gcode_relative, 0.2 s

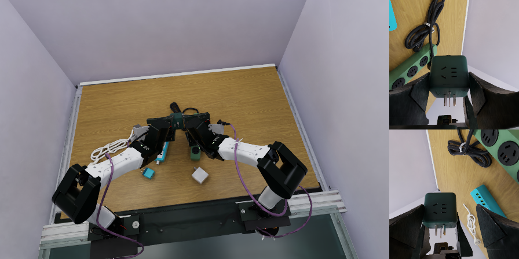R 366 -32 141, 83 14 -54, -54 -4 -84, 83. L 378 35 152, 85 -13 -51, 52 0 86, 57. Camera -129 -28 998, 48 -3 -88, -11 -99 -2

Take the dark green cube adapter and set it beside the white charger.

T1 G91 G1 X0.7 Y2.4 Z-0.7 A0.2 B-0.2 C0.0 S82.6
T2 G91 G1 X-0.1 Y0.3 Z0.4 A0.1 B0.0 C-0.2 S15.7
